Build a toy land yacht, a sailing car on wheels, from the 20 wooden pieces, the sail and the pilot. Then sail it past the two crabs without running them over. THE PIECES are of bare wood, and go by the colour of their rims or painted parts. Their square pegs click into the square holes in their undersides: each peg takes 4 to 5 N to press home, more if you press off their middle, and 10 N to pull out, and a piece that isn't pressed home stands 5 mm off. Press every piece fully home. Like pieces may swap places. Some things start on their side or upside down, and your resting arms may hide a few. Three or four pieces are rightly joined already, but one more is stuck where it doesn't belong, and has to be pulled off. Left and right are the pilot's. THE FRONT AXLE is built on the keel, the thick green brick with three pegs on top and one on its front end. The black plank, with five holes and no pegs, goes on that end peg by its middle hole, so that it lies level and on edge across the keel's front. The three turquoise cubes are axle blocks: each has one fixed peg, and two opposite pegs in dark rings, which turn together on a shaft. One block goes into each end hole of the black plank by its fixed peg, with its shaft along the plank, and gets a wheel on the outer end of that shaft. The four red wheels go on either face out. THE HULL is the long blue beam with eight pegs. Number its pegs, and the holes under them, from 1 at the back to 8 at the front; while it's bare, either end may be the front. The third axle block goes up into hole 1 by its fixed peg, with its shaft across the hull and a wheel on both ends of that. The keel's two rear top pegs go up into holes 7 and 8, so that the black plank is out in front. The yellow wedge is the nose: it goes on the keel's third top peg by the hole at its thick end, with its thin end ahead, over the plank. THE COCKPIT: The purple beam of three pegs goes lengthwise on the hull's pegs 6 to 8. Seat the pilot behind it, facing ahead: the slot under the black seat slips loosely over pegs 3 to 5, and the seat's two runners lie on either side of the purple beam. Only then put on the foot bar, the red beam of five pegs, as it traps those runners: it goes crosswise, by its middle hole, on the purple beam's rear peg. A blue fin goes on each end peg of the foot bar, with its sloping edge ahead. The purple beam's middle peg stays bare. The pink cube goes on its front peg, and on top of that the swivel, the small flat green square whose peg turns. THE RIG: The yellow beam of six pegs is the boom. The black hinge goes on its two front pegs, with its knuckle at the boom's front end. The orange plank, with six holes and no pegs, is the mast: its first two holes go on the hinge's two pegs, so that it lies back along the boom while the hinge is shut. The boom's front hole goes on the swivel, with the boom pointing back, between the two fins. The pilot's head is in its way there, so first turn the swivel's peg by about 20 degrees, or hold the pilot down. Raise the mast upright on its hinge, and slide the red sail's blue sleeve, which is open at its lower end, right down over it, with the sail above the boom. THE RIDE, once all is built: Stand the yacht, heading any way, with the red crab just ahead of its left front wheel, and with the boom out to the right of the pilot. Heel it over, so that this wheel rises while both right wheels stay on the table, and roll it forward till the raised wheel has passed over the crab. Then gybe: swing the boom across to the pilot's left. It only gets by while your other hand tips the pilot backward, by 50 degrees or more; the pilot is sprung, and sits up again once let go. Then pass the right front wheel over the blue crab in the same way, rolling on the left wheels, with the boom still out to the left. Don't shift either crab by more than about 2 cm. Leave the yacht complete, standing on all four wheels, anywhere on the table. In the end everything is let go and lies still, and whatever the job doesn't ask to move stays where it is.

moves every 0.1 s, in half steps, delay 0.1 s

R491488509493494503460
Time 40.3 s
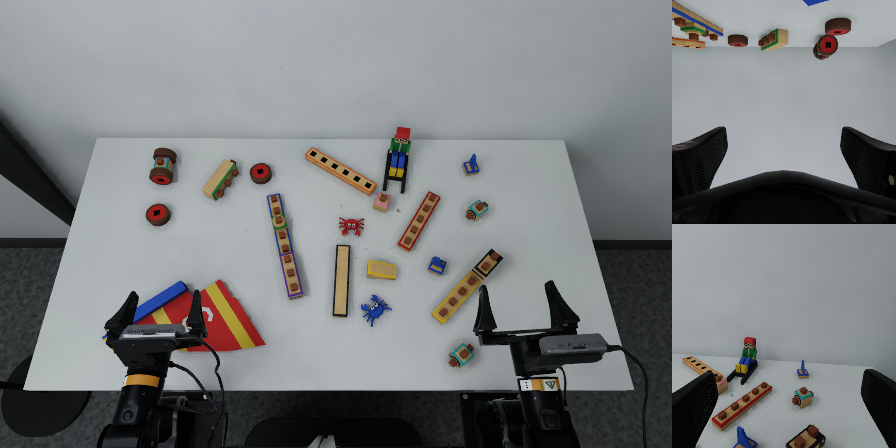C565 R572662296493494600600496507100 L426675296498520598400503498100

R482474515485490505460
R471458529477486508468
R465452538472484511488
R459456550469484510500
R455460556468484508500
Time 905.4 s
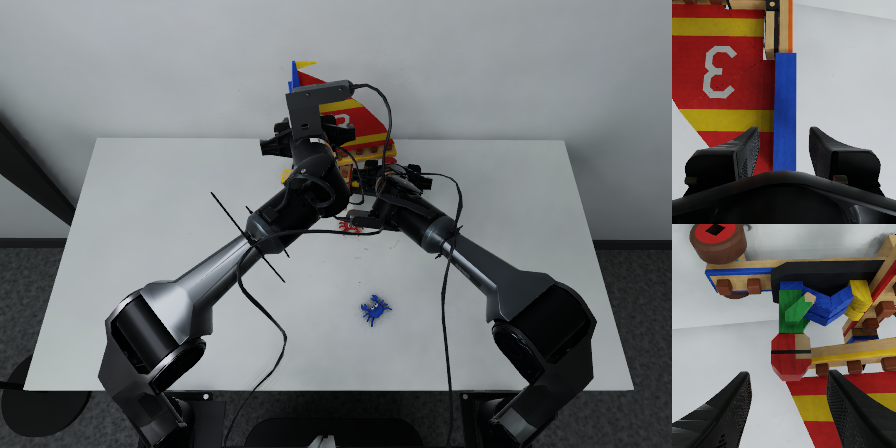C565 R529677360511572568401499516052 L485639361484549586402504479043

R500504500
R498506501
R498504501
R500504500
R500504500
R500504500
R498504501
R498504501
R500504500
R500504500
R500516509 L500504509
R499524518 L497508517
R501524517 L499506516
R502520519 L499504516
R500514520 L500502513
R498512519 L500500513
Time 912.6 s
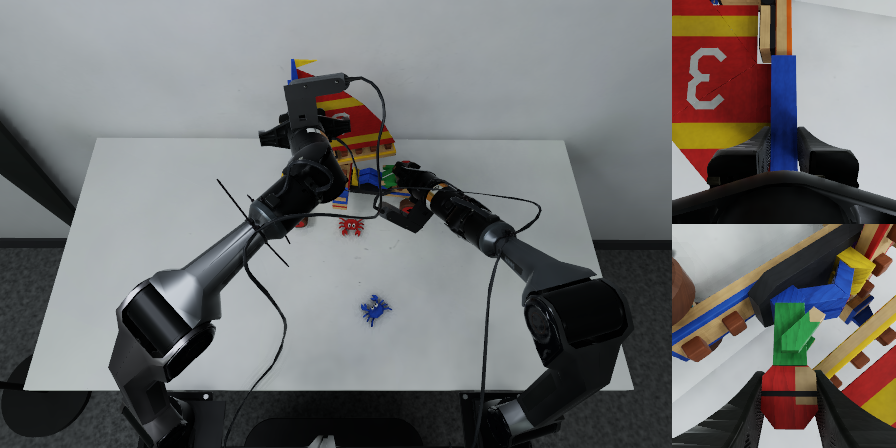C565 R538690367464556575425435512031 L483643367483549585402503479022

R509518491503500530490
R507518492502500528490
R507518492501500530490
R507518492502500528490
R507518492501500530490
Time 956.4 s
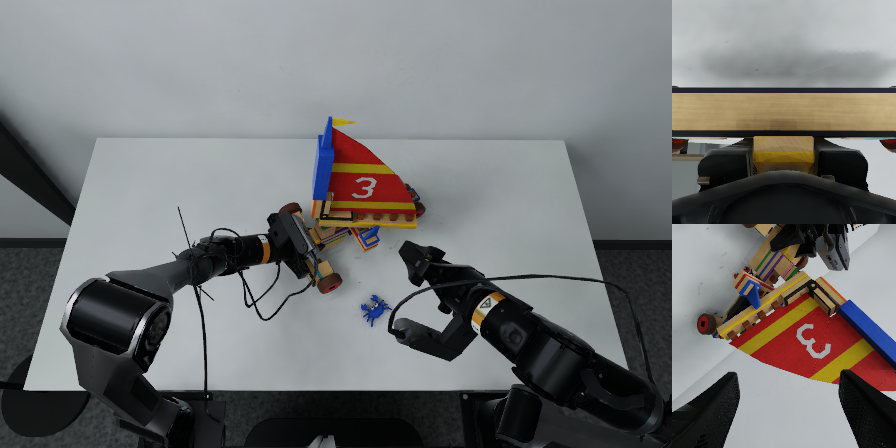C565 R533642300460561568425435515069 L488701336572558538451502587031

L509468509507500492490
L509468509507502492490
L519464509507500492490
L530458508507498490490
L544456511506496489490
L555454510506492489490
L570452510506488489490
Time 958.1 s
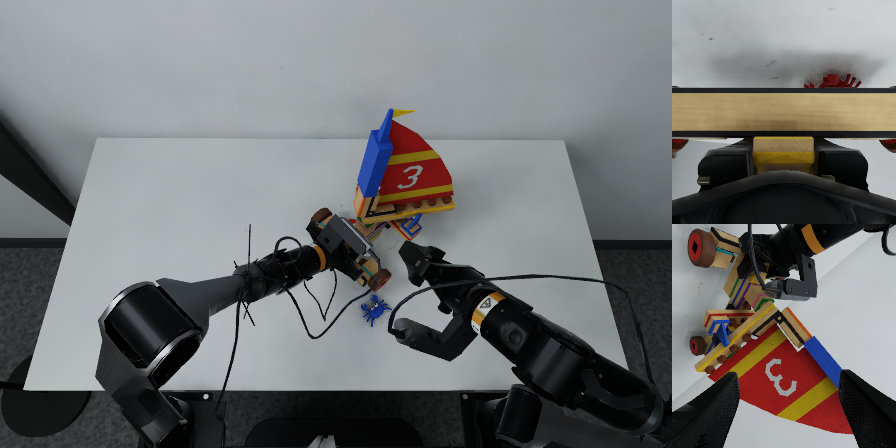C565 R533642300460561568425435515069 L510700334561560552433503574031

L545454512514494487490
L543454513514494487490
L541454512515494489490
L539454513513494490490
L537454514513494490490
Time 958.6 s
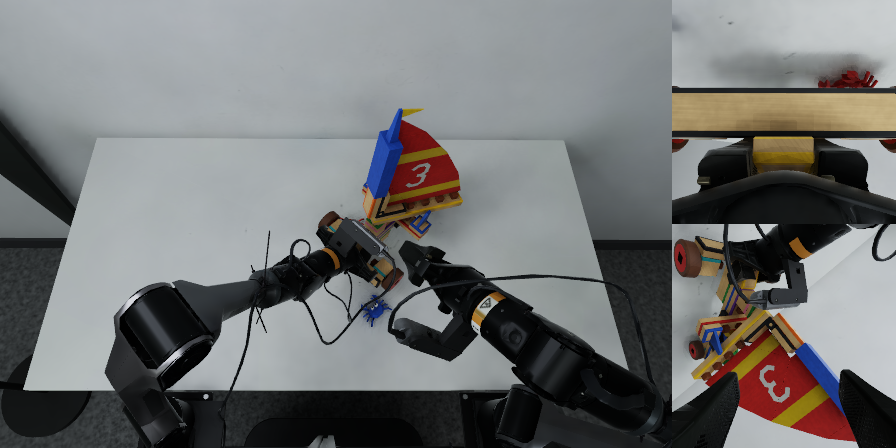C565 R533642300460561568425435515069 L515700334558559556428505570031

L536454512514492492490
L535456510514492492490
L534456511514492492490
L534458513514492492490
L534460513515490493490
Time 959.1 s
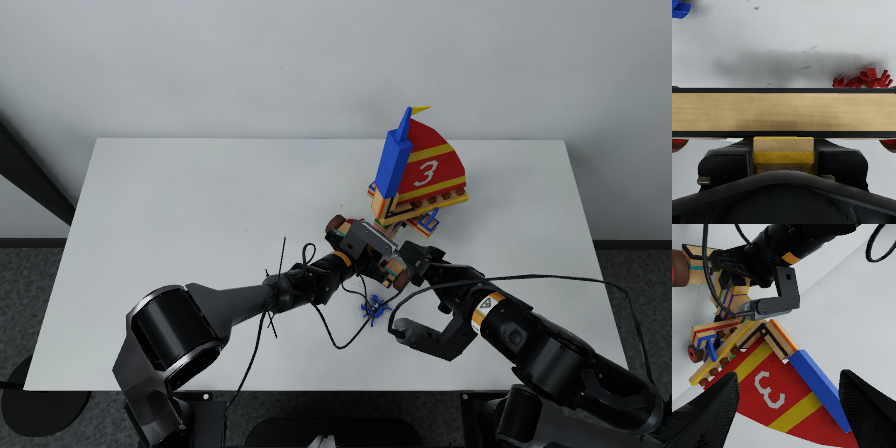C565 R533642300460561568425435515069 L519700333555560558424506565031

L535460510515490493490
L535460508514488496490
L536460508514488496490
L540460506512486497490
L541462503511484495490
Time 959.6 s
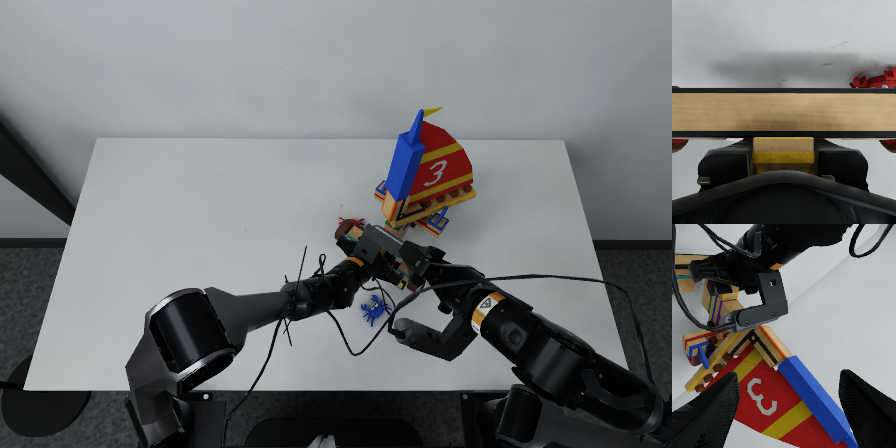C565 R533642300460561568425435515069 L525700331551559562420507559031

L550468495513478494490
L560472488515474493490
L549482491518478492490
L531488497522486490490
L514498502522494490490
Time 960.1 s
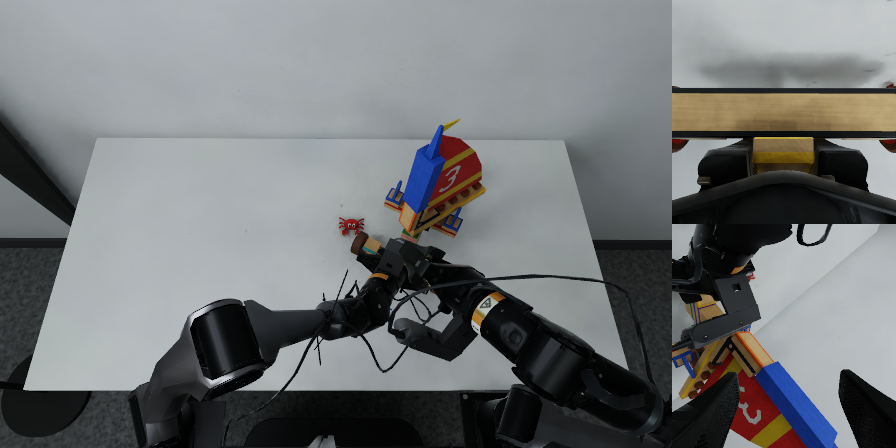C565 R533642300460561568425435515069 L534702327542557571412506547031

L505504506520498491490
L501502506517500494490
L497502503514500496490
L497502503510500498490
L496504502508500498490
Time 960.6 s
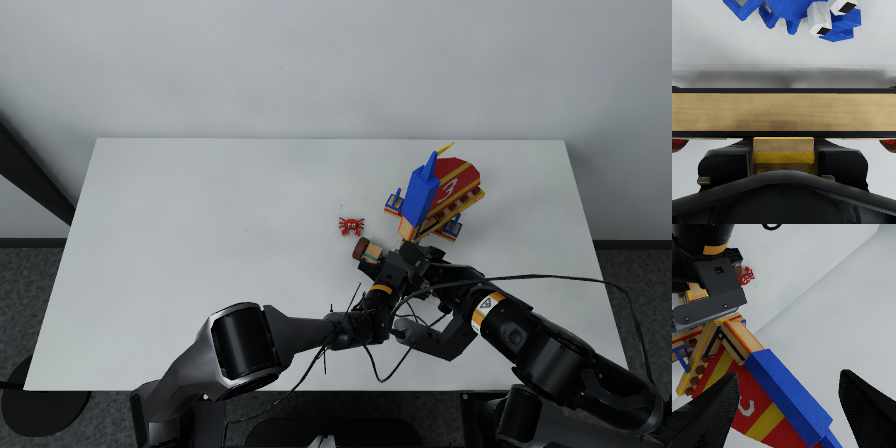C565 R533642300460561568425435515069 L534707326542551575411506546031

L496506502507500501490
L494508501
L493512499
L491514500
L493512499
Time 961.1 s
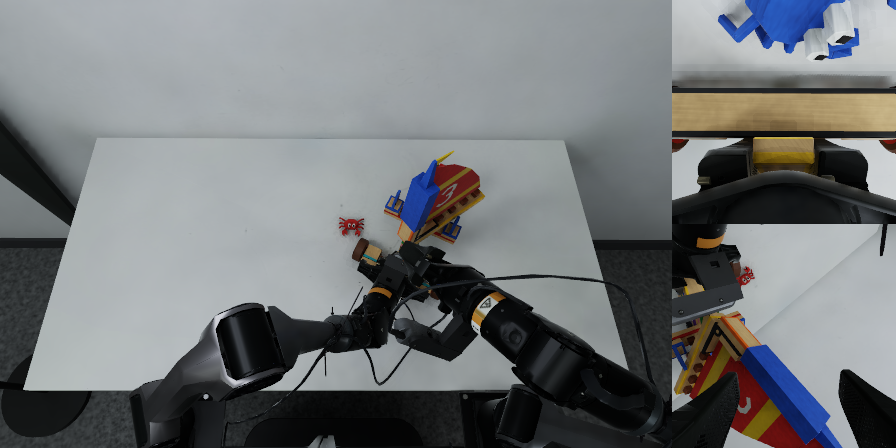C565 R533642300460561568425435515069 L534708326542549576411504546031

L494510501
L494508501500498500517
L494508501500498500517
L494510501501500502512
L496512500
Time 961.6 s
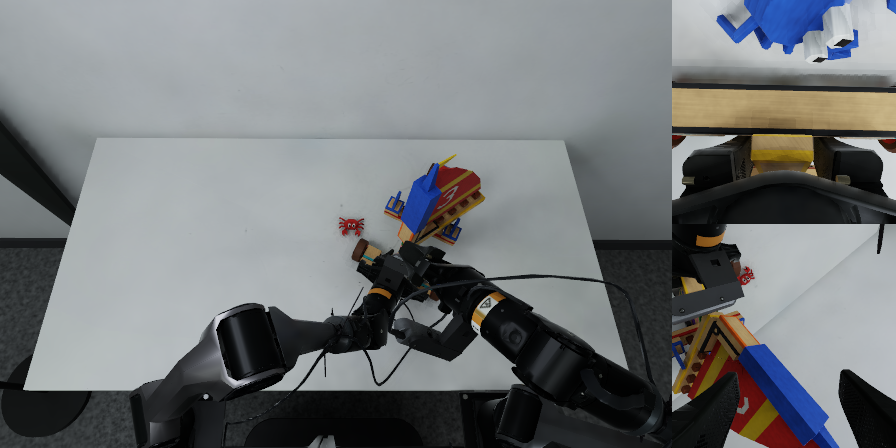C565 R533642300460561568425435515069 L534708326542548577411505545046

L495512498
L495514498
L495512498
L495512498
L495514498
L495514498
L495514498
L495512498
L495512498
L495512498
L495512498
L495512498
L496512500
L497510499
L497508499
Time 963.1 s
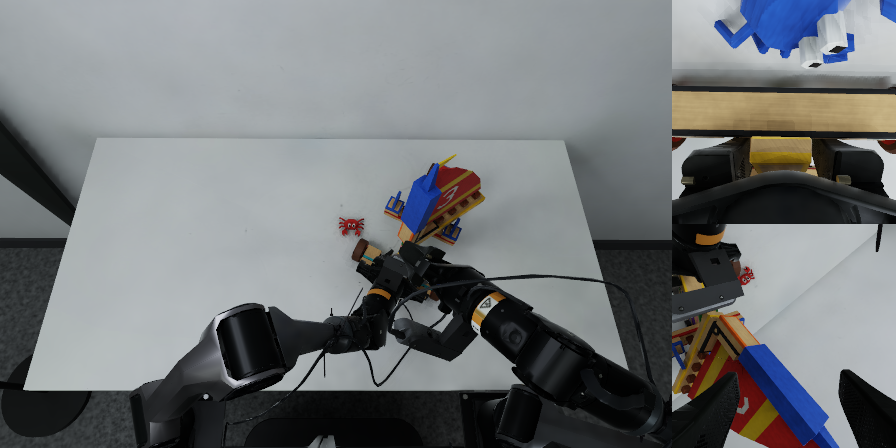C565 R533642300460561568425435515069 L534708326542548577411504546047

L497508499
L498508501
L498508501
L497508499
L497508499
L497508499
L497508499
L497508499
L498508501
L498508501
L497508499
L499508498
L489490476498498501500
L479472455
L482472456
L485456452
L484440450498500496500
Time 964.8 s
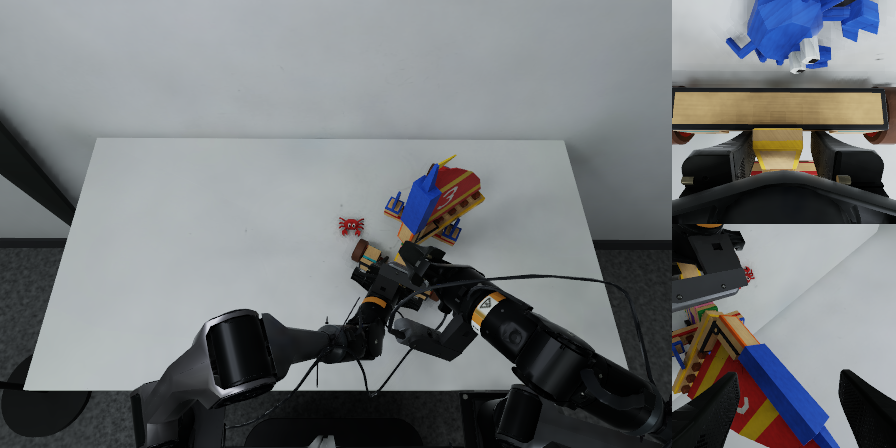C565 R533642300460561568425435515069 L531706321541549577411503545047

L479428444499500494500
L486446460
L485440481499500487500
L482428495496500482500
L478412499494500477500
